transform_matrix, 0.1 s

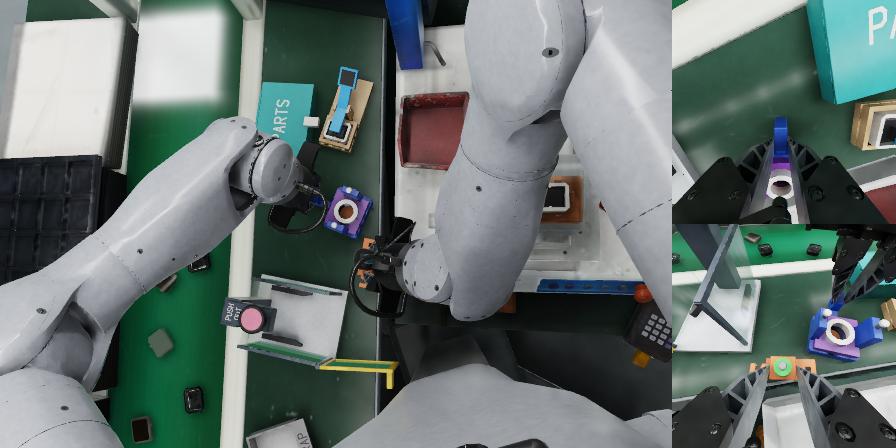R 224 60 9, 29 49 -82, 87 -50 1, 28. L 355 109 -6, -6 -7 -100, 74 -67 0, 14. Camera 136 -40 829, 20 15 -97, -31 -93 -21
right matrix: 0.409 0.865 0.290 0.224 0.711 -0.501 0.493 0.060 0.572 0.005 -0.820 0.009; gripper: 0.028
left matrix: 0.665 0.744 -0.060 0.355 0.741 -0.668 -0.073 0.109 -0.094 0.005 -0.996 -0.006; gripper: 0.014

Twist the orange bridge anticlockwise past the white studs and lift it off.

right matrix: 0.407 0.867 0.289 0.224 0.711 -0.499 0.495 0.060 0.573 0.004 -0.819 0.009; gripper: 0.000
left gripper: 0.000
